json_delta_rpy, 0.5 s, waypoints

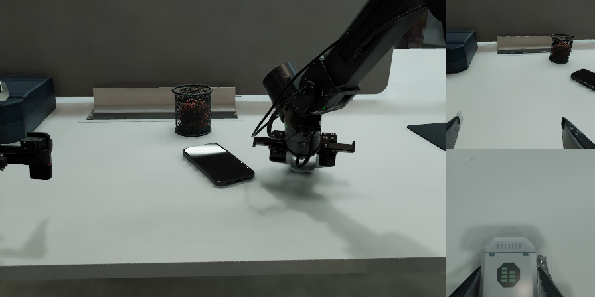R 446 -150 15, 68 -15 -72, -21 -98 1, 44. L 245 285 134, 98 -9 -15, -9 -100 1, 87. Camera -333 -13 379, 92 2 -40, 2 -100 0

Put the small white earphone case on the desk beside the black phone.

{"right": {"position": {"x": 1.0, "y": 1.0, "z": 5.7}, "rotation": {"roll": -0.4, "pitch": 0.1, "yaw": 0.1}, "grip": 0.00}}
